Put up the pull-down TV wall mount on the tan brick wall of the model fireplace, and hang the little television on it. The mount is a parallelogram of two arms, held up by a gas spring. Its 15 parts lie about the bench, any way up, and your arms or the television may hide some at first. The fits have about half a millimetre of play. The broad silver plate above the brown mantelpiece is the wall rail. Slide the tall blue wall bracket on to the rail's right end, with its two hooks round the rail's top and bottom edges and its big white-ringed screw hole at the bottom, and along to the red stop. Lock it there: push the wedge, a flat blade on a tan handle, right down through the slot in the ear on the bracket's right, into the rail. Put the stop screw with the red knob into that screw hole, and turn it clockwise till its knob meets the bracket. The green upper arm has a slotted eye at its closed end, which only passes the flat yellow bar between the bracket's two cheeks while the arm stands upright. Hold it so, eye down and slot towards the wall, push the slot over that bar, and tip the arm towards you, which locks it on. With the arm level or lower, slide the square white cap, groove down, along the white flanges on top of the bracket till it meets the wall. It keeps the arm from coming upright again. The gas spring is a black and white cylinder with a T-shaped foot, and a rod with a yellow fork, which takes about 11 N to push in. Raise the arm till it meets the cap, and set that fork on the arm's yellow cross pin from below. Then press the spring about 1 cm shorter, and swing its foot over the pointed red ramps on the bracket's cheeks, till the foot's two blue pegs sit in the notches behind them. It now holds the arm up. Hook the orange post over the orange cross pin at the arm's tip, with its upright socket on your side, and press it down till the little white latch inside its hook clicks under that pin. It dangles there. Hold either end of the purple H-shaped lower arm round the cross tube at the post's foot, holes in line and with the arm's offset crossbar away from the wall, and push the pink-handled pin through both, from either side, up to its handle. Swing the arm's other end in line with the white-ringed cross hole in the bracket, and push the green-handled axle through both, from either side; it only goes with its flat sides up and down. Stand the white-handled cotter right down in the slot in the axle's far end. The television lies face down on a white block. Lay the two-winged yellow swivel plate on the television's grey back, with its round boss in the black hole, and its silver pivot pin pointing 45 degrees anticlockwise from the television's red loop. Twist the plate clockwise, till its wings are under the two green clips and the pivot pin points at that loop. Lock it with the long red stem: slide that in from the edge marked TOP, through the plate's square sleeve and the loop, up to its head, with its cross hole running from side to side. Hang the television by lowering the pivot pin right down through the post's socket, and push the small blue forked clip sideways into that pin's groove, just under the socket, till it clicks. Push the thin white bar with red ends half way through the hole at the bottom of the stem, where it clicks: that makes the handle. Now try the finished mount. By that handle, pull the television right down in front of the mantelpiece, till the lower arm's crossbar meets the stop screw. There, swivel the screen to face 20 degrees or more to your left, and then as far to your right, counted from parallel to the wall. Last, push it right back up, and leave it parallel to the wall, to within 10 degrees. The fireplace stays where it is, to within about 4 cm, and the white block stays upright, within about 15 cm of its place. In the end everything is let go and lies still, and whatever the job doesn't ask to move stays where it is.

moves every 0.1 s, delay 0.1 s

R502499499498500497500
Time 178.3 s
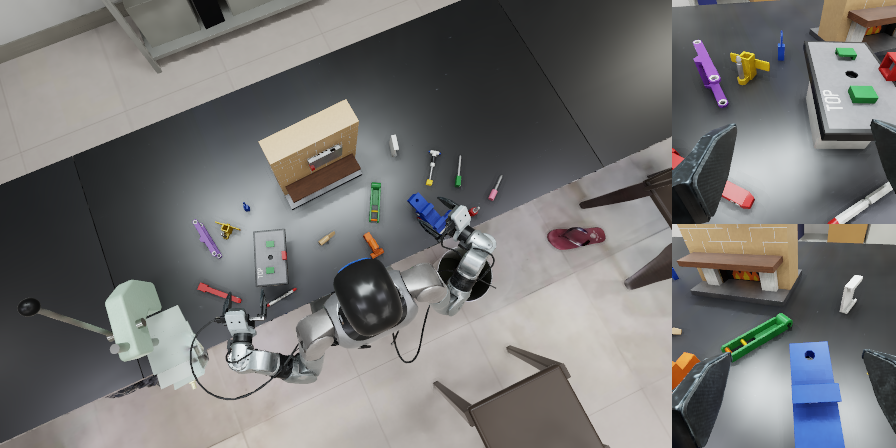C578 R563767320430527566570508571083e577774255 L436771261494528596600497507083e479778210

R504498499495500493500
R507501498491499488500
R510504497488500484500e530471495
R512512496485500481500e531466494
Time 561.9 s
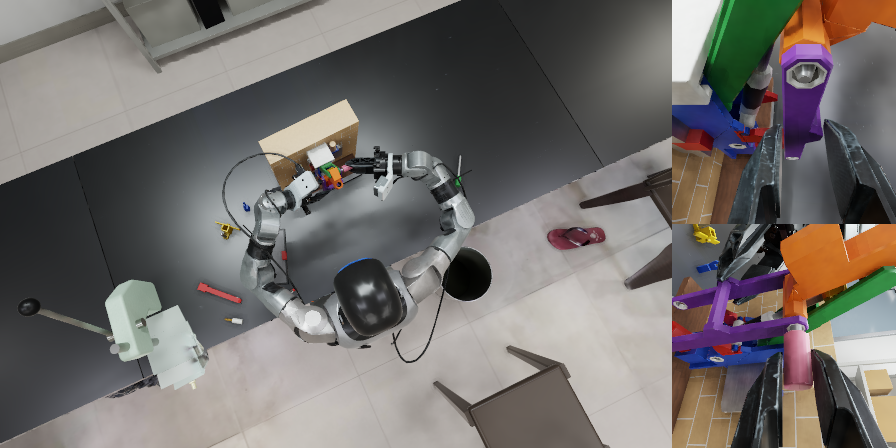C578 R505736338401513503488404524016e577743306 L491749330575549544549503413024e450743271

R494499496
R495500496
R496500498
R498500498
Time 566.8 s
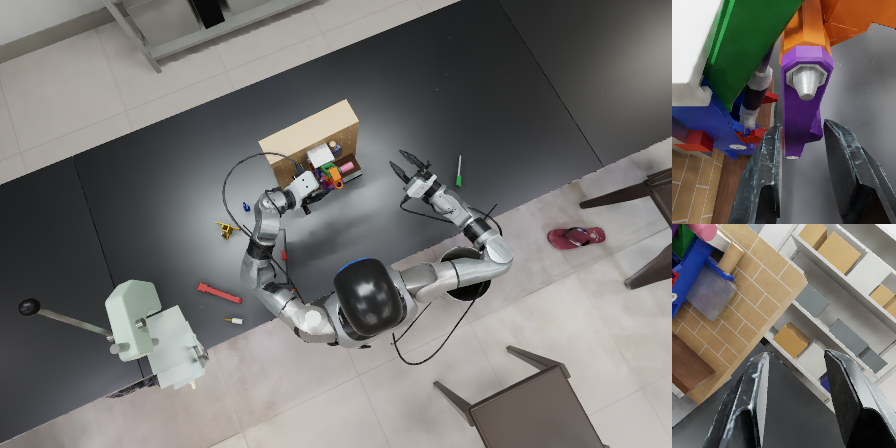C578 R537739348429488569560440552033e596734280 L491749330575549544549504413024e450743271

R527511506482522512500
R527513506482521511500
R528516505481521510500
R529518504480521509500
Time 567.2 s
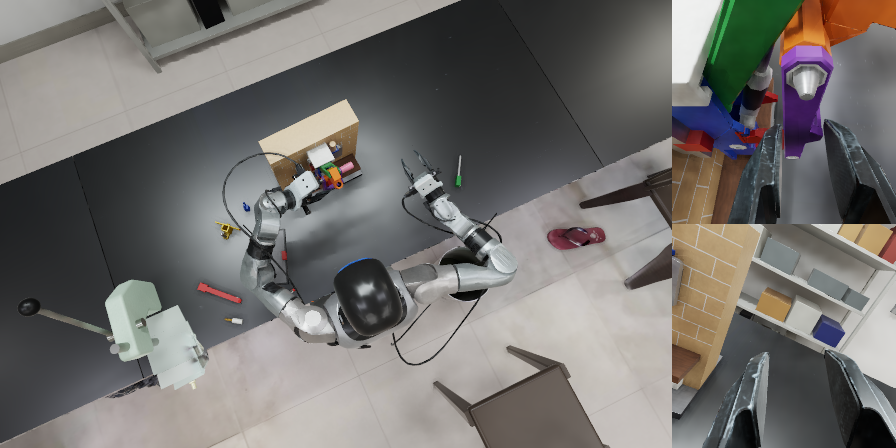C578 R547743350451496587581461544033e598734274 L491749330575549544549504413024e450743271

R530521503479521509500
R531522502478521509500
R533524502477520508500
R534526501476520507500
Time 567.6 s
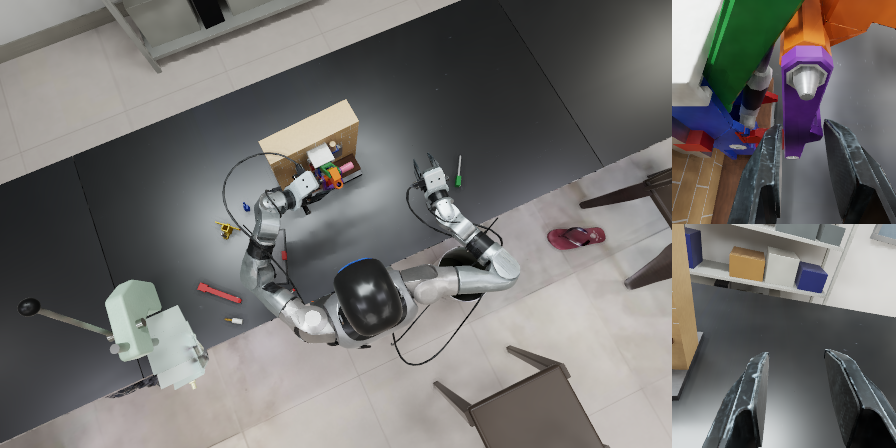C578 R557750352473516595594481529033e598732272 L491749330575549544549504413024e450743271

R536528500476519506500
R537530499475519505500
R540532499474518505500
R540533498474517504500e498498507
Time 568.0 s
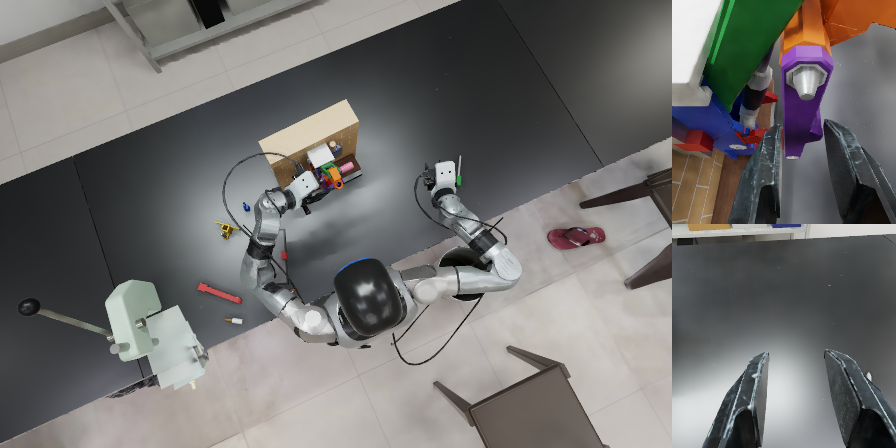C578 R567759352491542590599496512033e598730272 L491749330575549544549504413024e450743271

R542535496473517504500e498499509
R543537494473516503500
R542541491472513502500
R540543489472511501500
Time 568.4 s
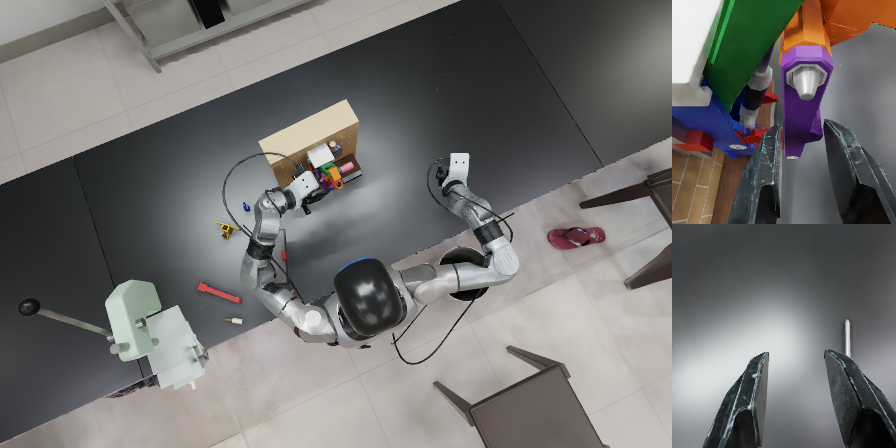C578 R579768353501565576600504495033e597731277 L491749330575549544549504413024e450743271

R538545485473508499500
R534540485476507499500
R528531488482505498500
R524525490486504498500e495507512
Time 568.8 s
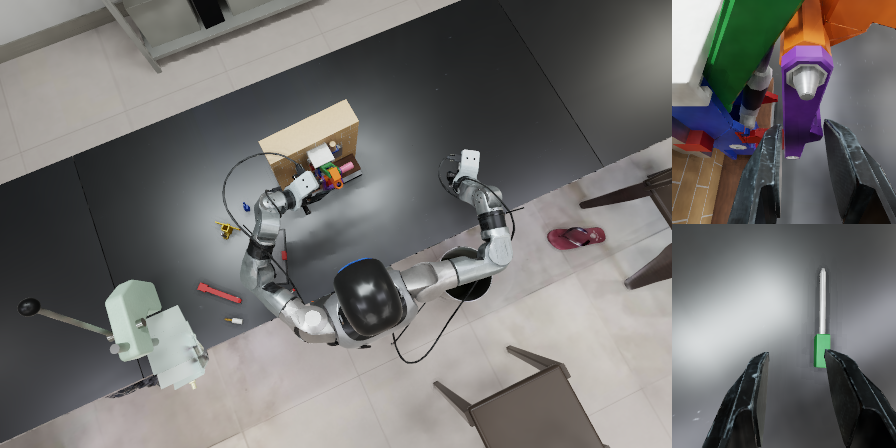C578 R589780350505584555599503486033e595734283 L491749330575549544549504413024e450743271

R519520491490503498500e497513508
R517516491492502497500
R515512490494501496500
R509508494496501497500
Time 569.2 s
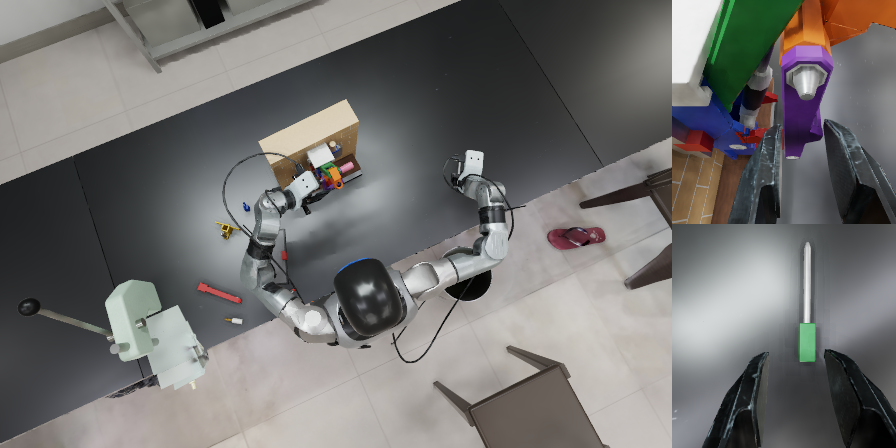C578 R593785349505588546599503483033e594736286 L491749330575549544549504413024e450743271

R506504497498501497500
R506504497498501497500
R506503497
R506503497
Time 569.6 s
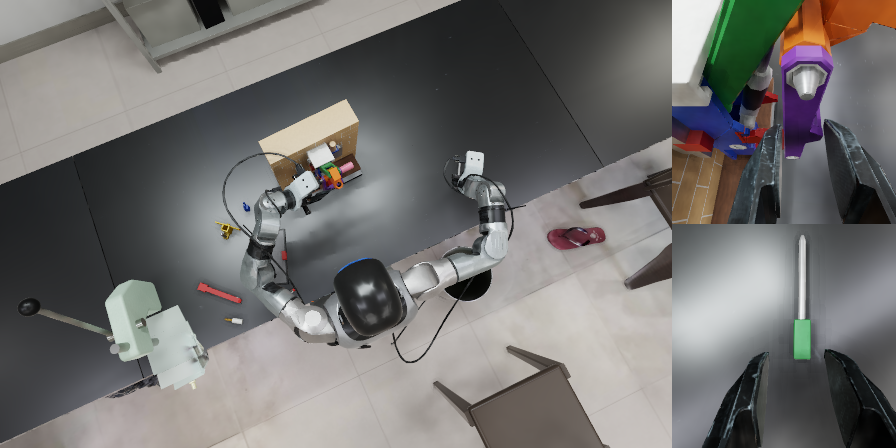C578 R593786348506589545599502483033e594736286 L491749330575549544549504413024e450743271

R506503497
R506503497
R506503497
R506503497
R506503497
R506503497
R506503497
R506503497
R506503497
R506503497
R506503497
R506503497
R505502498
R503501499
R502501499
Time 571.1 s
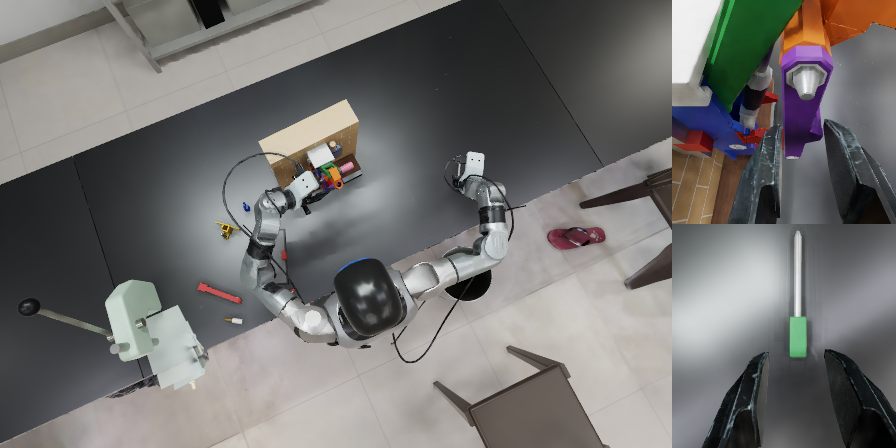C578 R594786348507589544598501483033e594736286 L491749330575549544549504413024e450743271

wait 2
R502505500
R502508501498500499500
R502509502
R502509502498500498500e496513506
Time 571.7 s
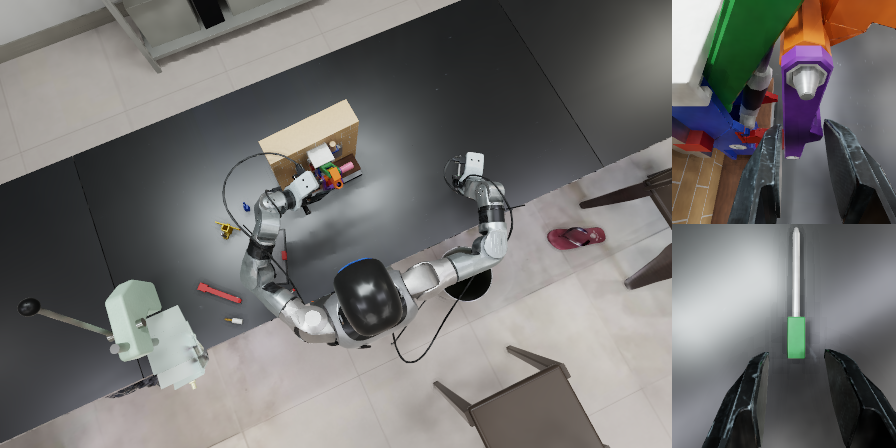C578 R594788348507590544599500483033e594737287 L491749330575549544549504413024e450743271

R502508500e497514504
R502506501
R504503501
R502504503
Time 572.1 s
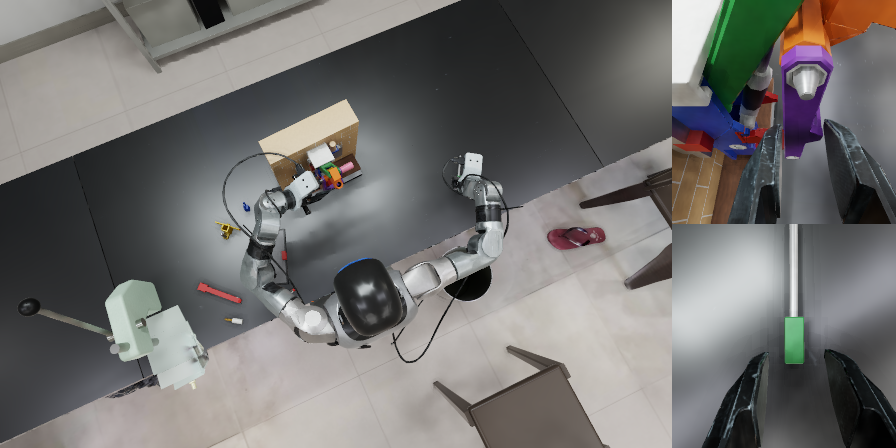C578 R595791348509590542598499482033e593741288 L491749330575549544549504413024e450743271

R500506502
R500506503
R500506502
R500504501
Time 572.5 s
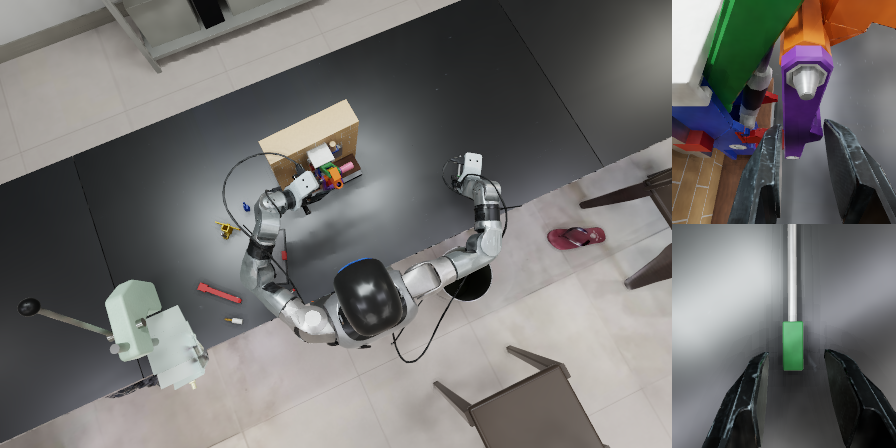C578 R595792349509590542598498482033e592742289 L491749330575549544549504413024e450743271

R500503502
R499504502
R500505502
R500505502
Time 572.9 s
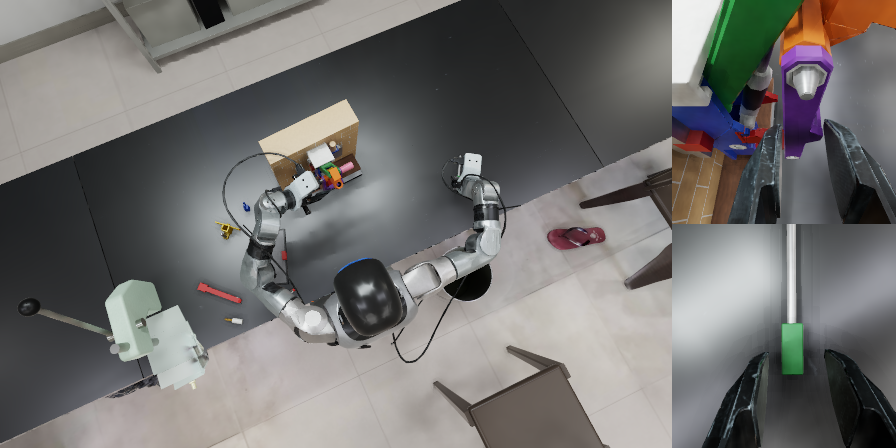C578 R596794349509590542598498482033e592742289 L491749330575549544549504413024e450743271

R500505503
R499505503
R500505503
R500503502500500499472
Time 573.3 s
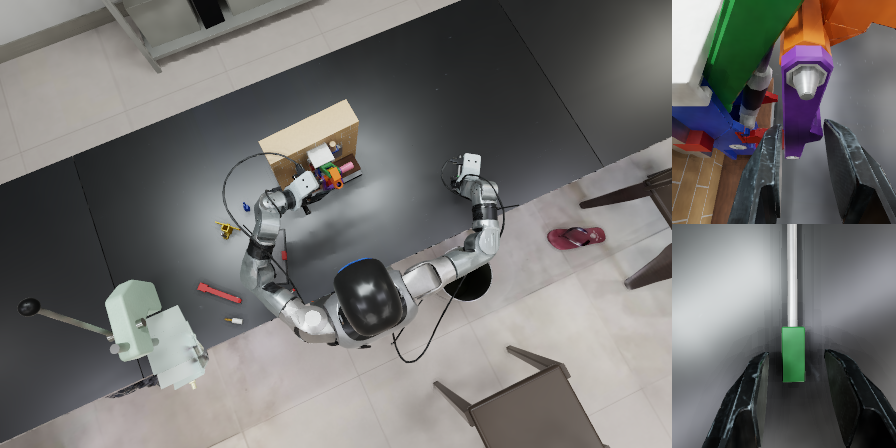C578 R596796350509590542598499482033e592743290 L491749330575549544549504413024e450743271

R500501501500500499472
R499500501500500500485
R499500501500499500493
R499500501500499500494
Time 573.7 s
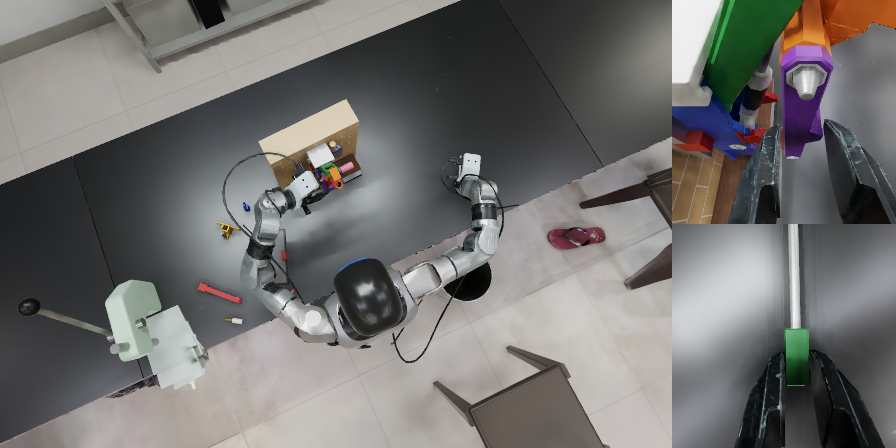C578 R596796350510590542598498481013e591743290 L491749330575549544549504413024e450743271

R499500500500499500494
hold
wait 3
R500491500
R500482499
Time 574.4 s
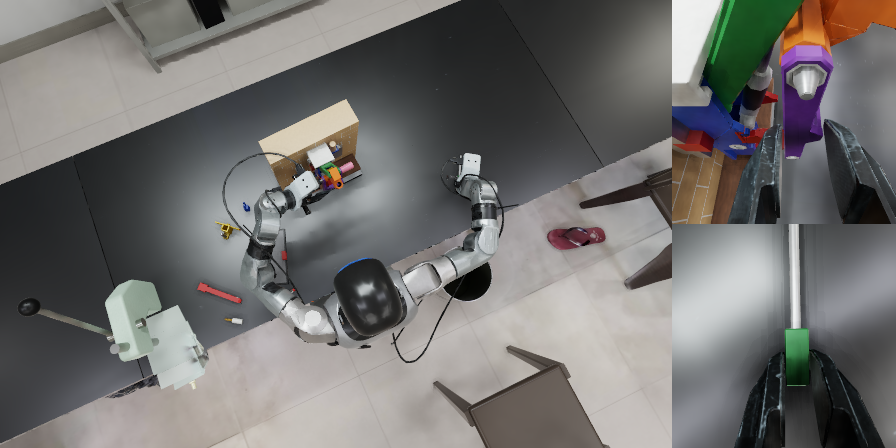C578 R596796350510590542598498482013e591743290 L491749330575549544549504413024e450743271

R498475501503497498490
R494472506507493497490
R486475511512487494490
R480478516517482492490
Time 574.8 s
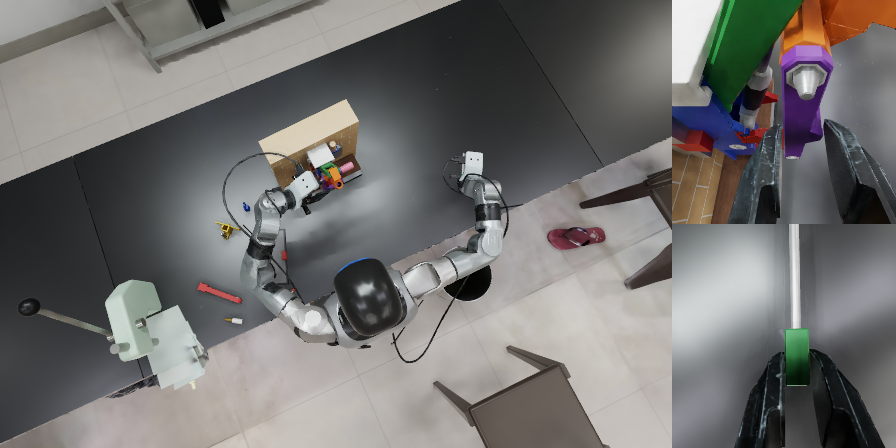C578 R596789349511589544599494487013e593740288 L491749330575549544549504413024e450743271

R475478518521479490490
R475477518523478488490
R473475518524477488490
R473474517524477488490
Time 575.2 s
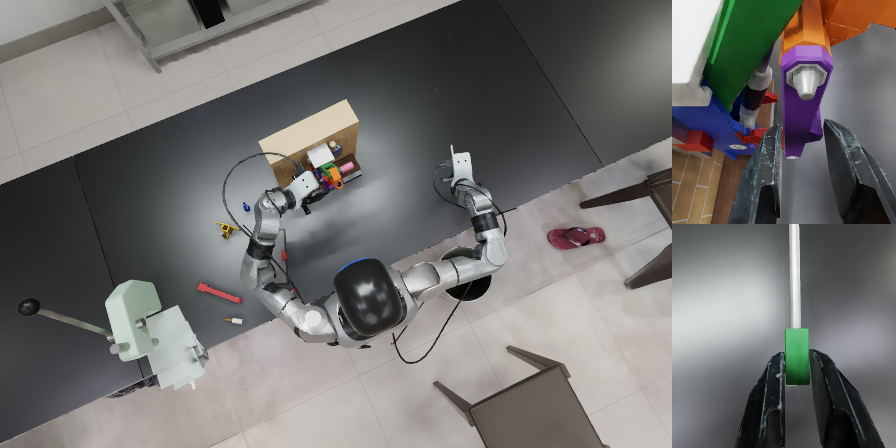C578 R589785353508577563598482509013e595740282 L491749330575549544549504413024e450743271

R472474516524477488490
R471475514524477487490
R470476513524477487490
R469480510522477487490
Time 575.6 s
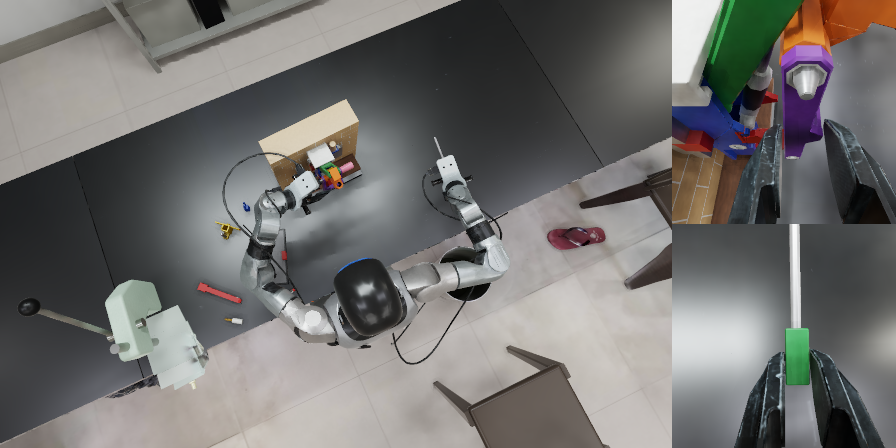C578 R580778357498558582589464528013e597742278 L491749330575549544549504413024e450743271

R468481508522477487490
R467483507522477487490
R465484505521477487490
R464485504521477487490
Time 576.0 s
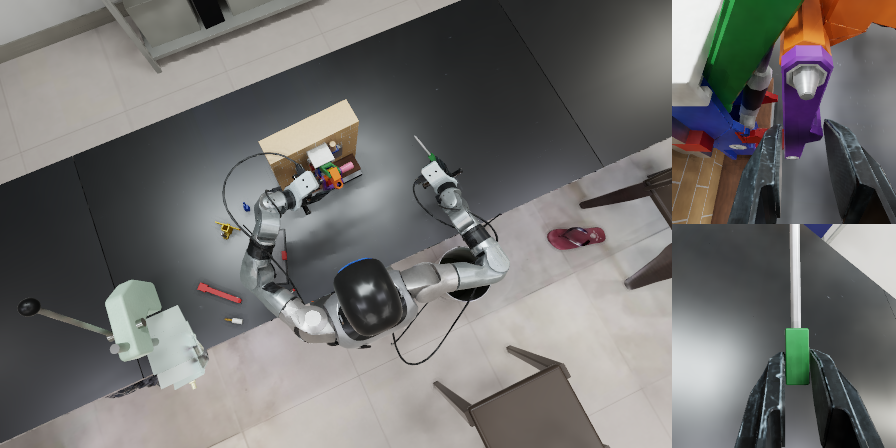C578 R569772360481537591572443539013e597743277 L491749330575549544549504413024e450743271

R465486503521478487490
R463486503521477487490
R462488501521478487490
R462489500520478487490
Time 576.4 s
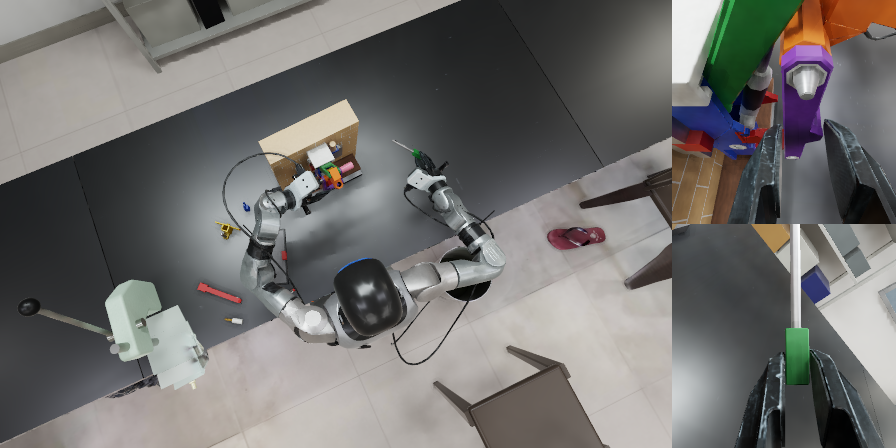C578 R556767361460519590551423539013e595745280 L491749330575549544549504413024e450743271

R461490499520478487490
R461491499520478487490
R460493498520478488490
R459494498519479488490
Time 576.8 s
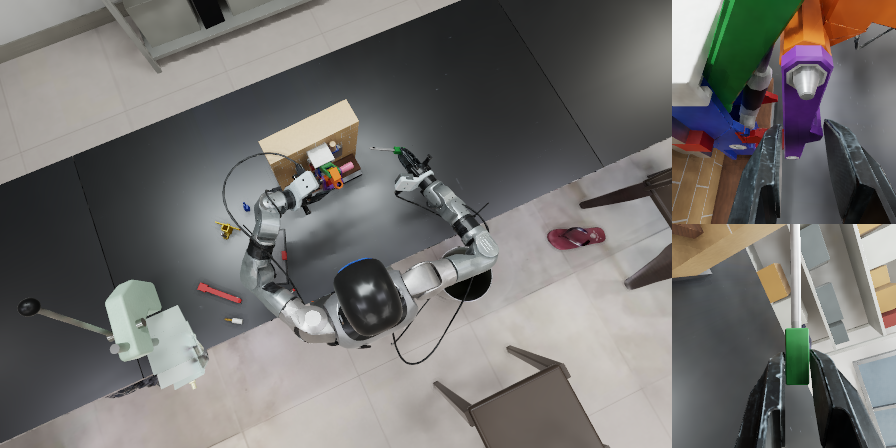C578 R542763362439506579528409529013e592748286 L491749330575549544549504413024e450743271

R462496497517481488490
R464497497516482489490
R469497497513485491490
R472497497511486492490
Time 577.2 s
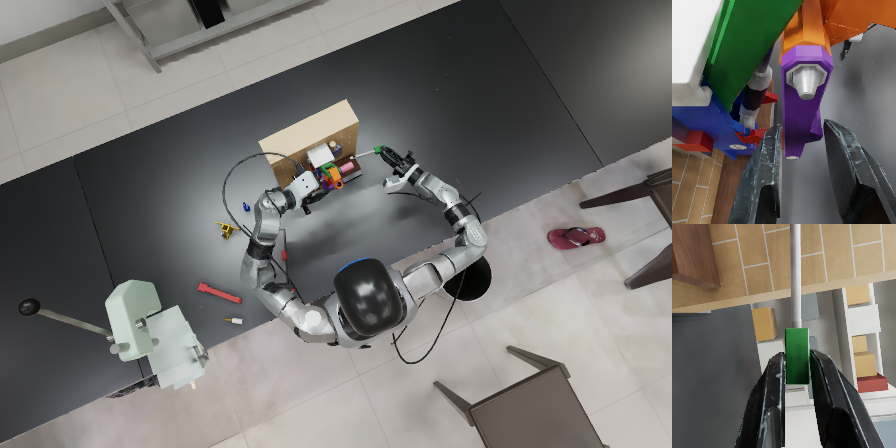C578 R528761361422501563509401513013e587750294 L491749330575549544549504413024e450743271

R476498496509490494490
R479498496507492497490
R484498496504496499490
R489496496502498501490
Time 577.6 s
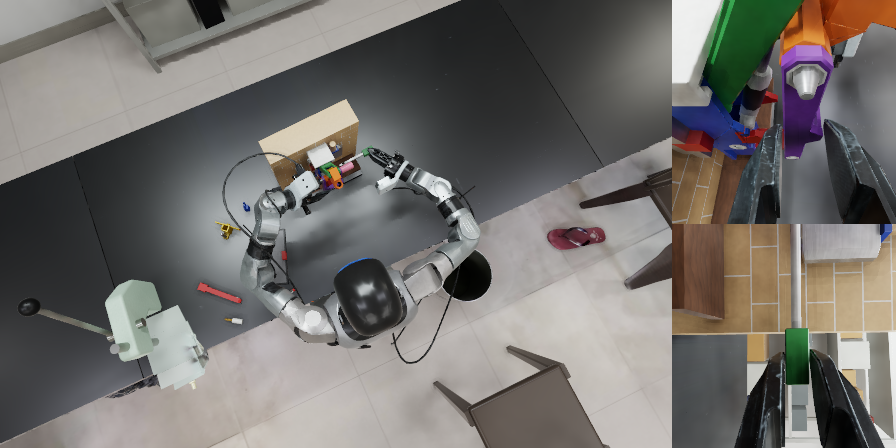C578 R520761360415502553500400504013e583751298 L491749330575549544549504413024e450743271

R493495497
R495495499
R496495500
R497495500
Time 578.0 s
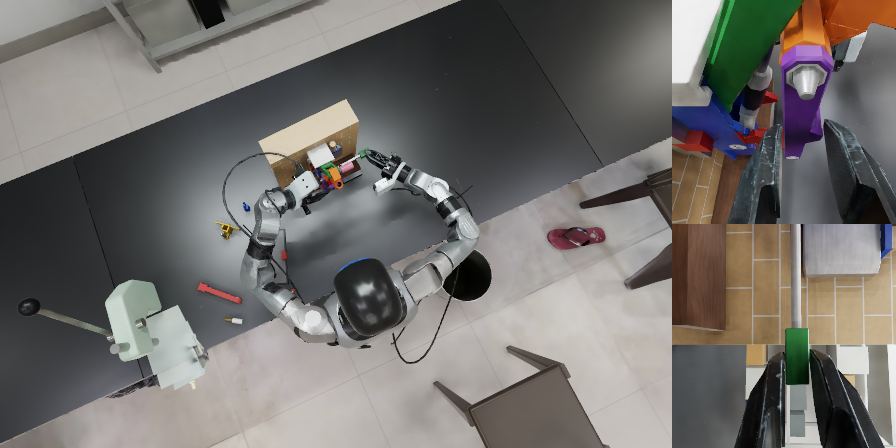C578 R518761359414502552500400503013e583751298 L491749330575549544549504413024e450743271

R497494500
R497494500
R497494500
R497494500
R497494500
R497494500
R497494500
R497494500
R497495500
R498496500
R499497500
R499497500
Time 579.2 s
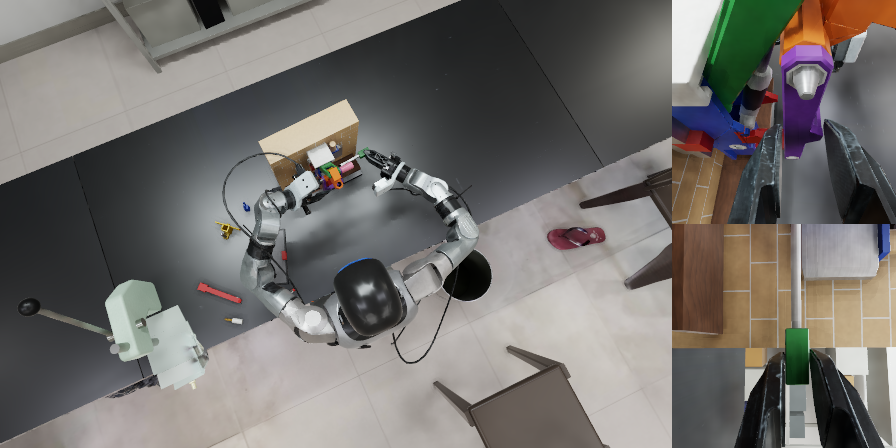C578 R518761359414501551500400503013e583751298 L491749330575549544549504413024e450743271

R500497501
R500498501
R500498501
R500498501
R500498501
R500498501
R500498500
R500498500
R500498501
R500498501
R500498501
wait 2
L499501500502499502500
L498502500504498504500
L498502500508499506500
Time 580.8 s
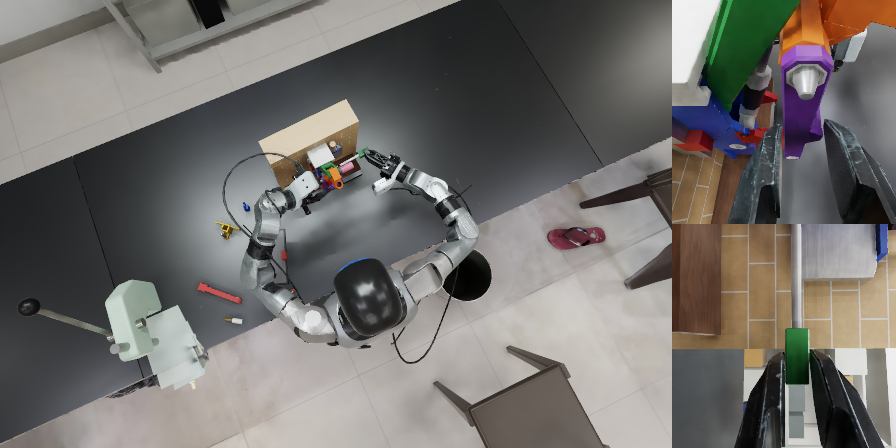C578 R518760359414501551501400503013e583751298 L491749330574549545549506413024e449744270

L498502501510499507500
L498501502512499507500
L498500502511499506500
L498500502509500505500
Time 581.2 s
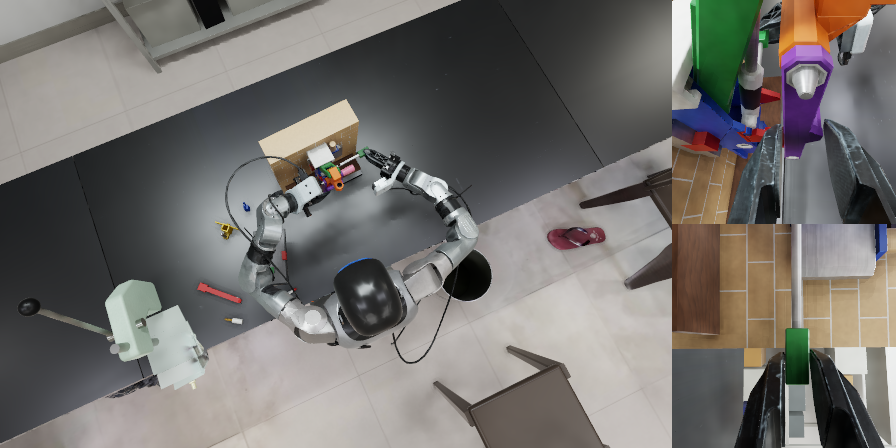C578 R518760359414501551501400503013e583751298 L491749330571549551548518414024e448745269

L498500503508500504500
L498500503506499503500
L499501502505499503500
L498501501504499503500
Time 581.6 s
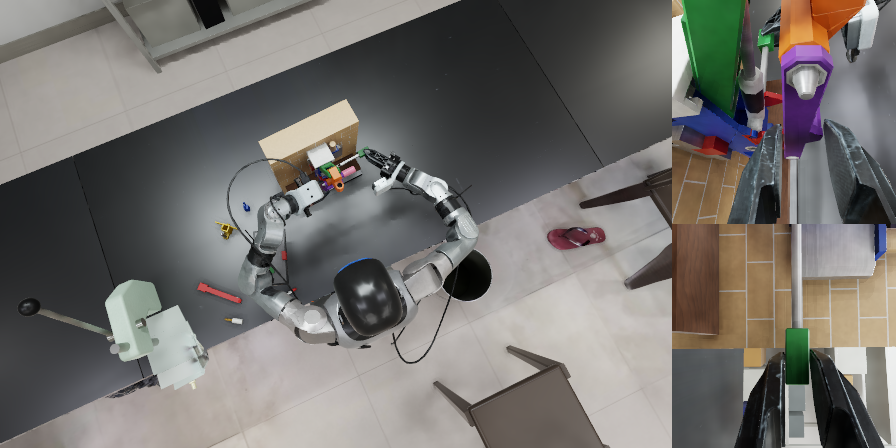C578 R518760359414500551501400503013e583751298 L491749331569547554547527416024e448746267

L498501501505499503500
L498501502505499503500
L499500502505499503500
L499500502504499502500
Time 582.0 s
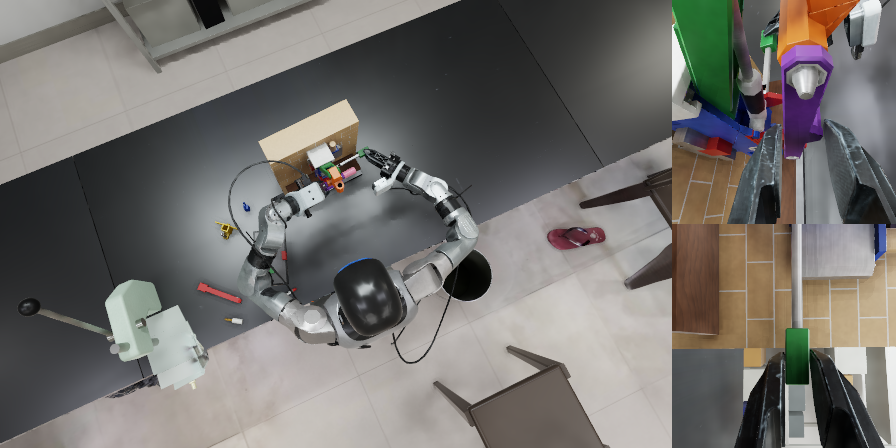C578 R518760359414500551501400503013e583751298 L491749331568546557547533418024e447747267

L499500502504500502500
L499500502505500503500
L499500502506500503500
L499500503508500505500
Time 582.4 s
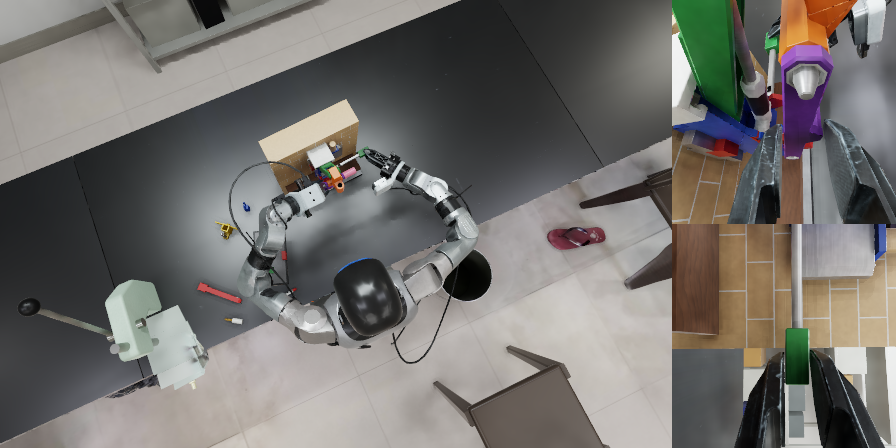C578 R518760359414500551501400503013e583751298 L490748331567545559546538419024e447747266

L498500505510499506500
L498499506512499506500
L498499506512500506500
L499499505509500505500
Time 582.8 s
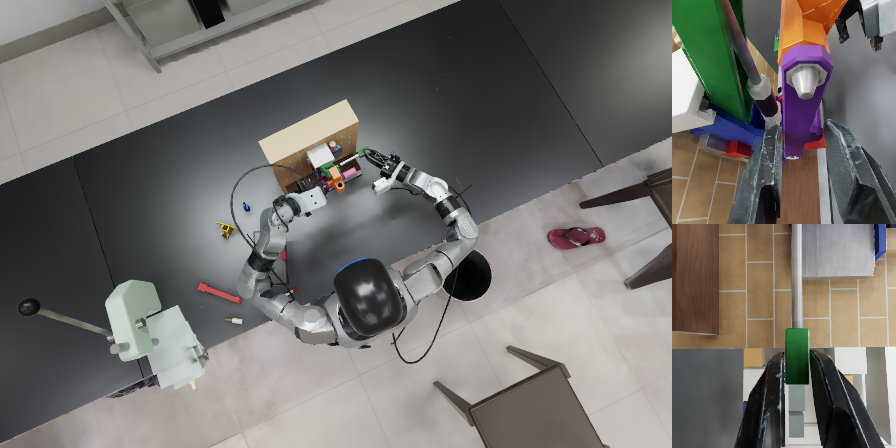C578 R518760359414500551501400503013e583751298 L490748332564542564544549425024e447748265

L499499504507500505500
L499499503507500504500
L500500502505500503500
L500500502503500502500
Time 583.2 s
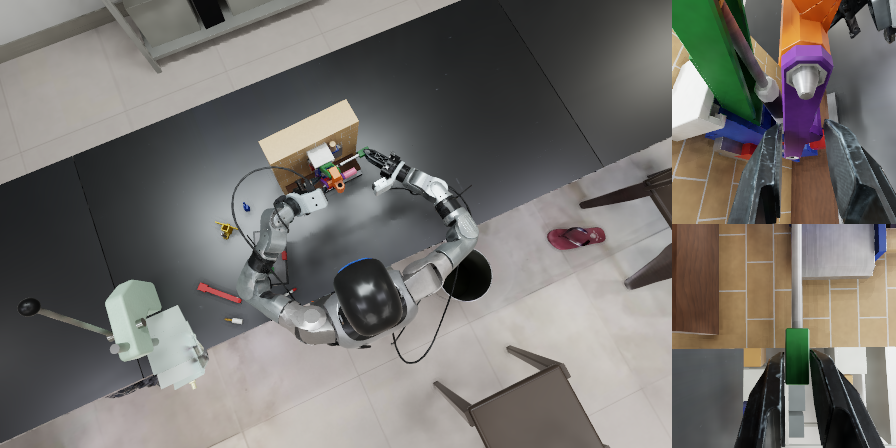C578 R518760359414500551501400503014e583751298 L489747333562540568541557429024e446749264

hold
hold
hold
hold
R500498500
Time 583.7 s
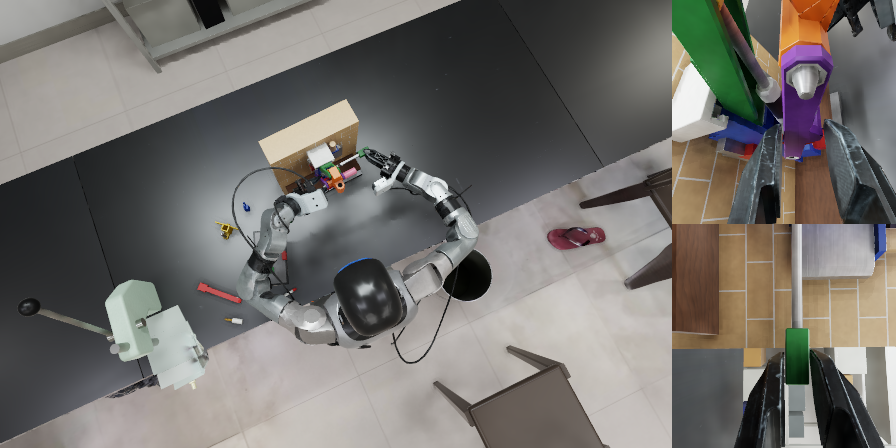C578 R518760359414500551501400503014e583751298 L489747333561540568540559430024e446749264

R500496500500501501490
R499497499
R499498499
hold
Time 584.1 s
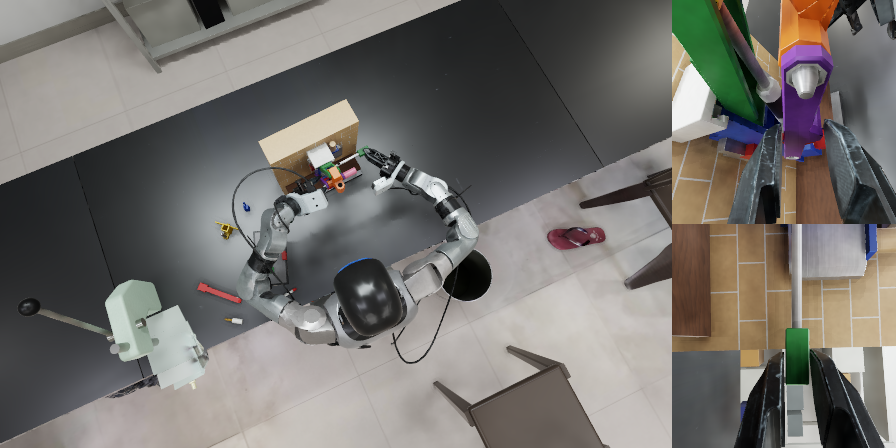C578 R517759359415499552503400502014e583751298 L489747334561540568540559430024e446749264

R501502499
hold
hold
hold
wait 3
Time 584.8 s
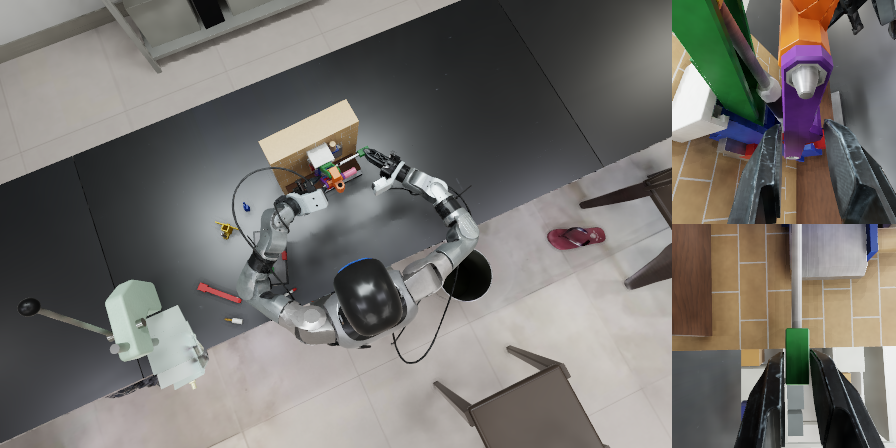C578 R517759359415499552503400503014e583751298 L489747334561539569540559430024e446749264

hold
R499502499
R499503498500500498490
R499502499
R499502499
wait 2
